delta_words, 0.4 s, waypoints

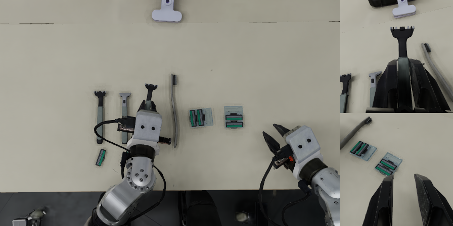R 208 757 103, -47 54 70, 83 1 55, 24. L -51 773 164, 8 37 93, 98 14 -14, 13. Camera 852, 0 98 19, 100 0 0

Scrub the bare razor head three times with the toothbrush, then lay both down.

R right 0 close 1 L left 2 down 1 tipaway 0 close 13
